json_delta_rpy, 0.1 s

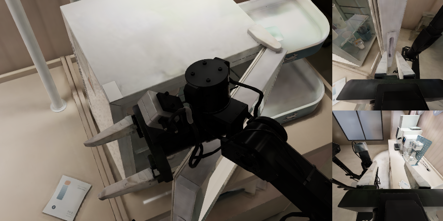R 229 -52 511, 6 99 -13, 100 -6 0, 73. L 159 -133 260, 25 -89 -38, -96 -27 -1, 25. Camera -7 -48 956, 52 -25 -82, -42 -91 1

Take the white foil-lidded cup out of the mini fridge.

{"right": {"grip": 0.76}, "left": {"position": {"x": 12.8, "y": 3.0, "z": -5.1}, "rotation": {"roll": -1.2, "pitch": -0.4, "yaw": 1.9}, "grip": 0.33}}
